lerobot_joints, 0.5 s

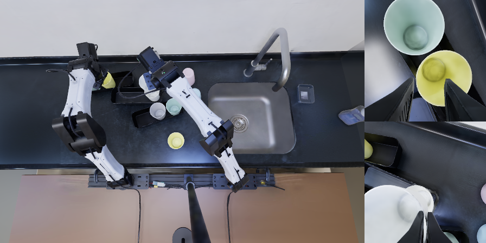R joints 40 132 140 -68 3 18, 436 105 194, 39 28 -88, 38 -92 -12, 5. L joints 11 120 106 -54 -17 -52, 473 391 123, 27 35 -90, 90 -42 10, 33. Camera 89 -20 875, 23 1 -97, 0 -100 -2
{"right_j1.pos": 40.1, "right_j2.pos": 132.2, "right_j3.pos": 140.3, "right_j4.pos": -67.9, "right_j5.pos": 2.8, "right_j6.pos": 18.2, "right_grip.pos": 5, "left_j1.pos": 11.3, "left_j2.pos": 120.0, "left_j3.pos": 105.5, "left_j4.pos": -54.1, "left_j5.pos": -16.8, "left_j6.pos": -51.7, "left_grip.pos": 35}

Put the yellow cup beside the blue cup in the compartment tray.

{"right_j1.pos": 39.8, "right_j2.pos": 134.8, "right_j3.pos": 128.6, "right_j4.pos": -55.2, "right_j5.pos": 1.8, "right_j6.pos": 17.8, "right_grip.pos": 0, "left_j1.pos": 12.5, "left_j2.pos": 120.6, "left_j3.pos": 96.8, "left_j4.pos": -44.4, "left_j5.pos": -16.3, "left_j6.pos": -50.4, "left_grip.pos": 35}
